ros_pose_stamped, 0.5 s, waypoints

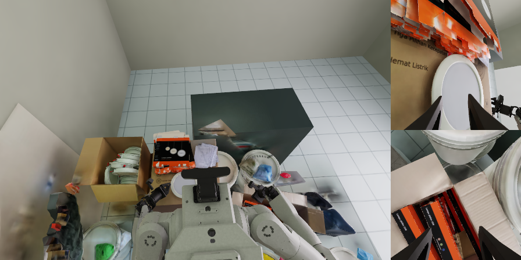R 254 -379 -138, 27 24 -93, 73 -68 4, 55. L 282 207 86, 70 -55 -46, 1 -64 77, 30. Camera -102 45 1220, 57 -2 -82, -6 -100 -2
right_pose: {position: {x: 0.2541, y: -0.3789, z: -0.1379}, orientation: {x: -0.900, y: -0.396, z: -0.175, w: 0.055}}
right_gripper: {position: 0.0547}
left_pose: {position: {x: 0.2822, y: 0.2068, z: 0.0857}, orientation: {x: 0.838, y: 0.163, z: 0.339, w: 0.394}}
left_gripper: {position: 0.0296}

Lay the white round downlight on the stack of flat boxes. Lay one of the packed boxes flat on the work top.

right_pose: {position: {x: 0.1852, y: -0.4185, z: -0.2235}, orientation: {x: -0.830, y: -0.557, z: -0.003, w: 0.004}}
right_gripper: {position: 0.0563}
left_pose: {position: {x: 0.2457, y: 0.2140, z: 0.0498}, orientation: {x: 0.824, y: 0.179, z: 0.118, w: 0.524}}
left_gripper: {position: 0.0292}
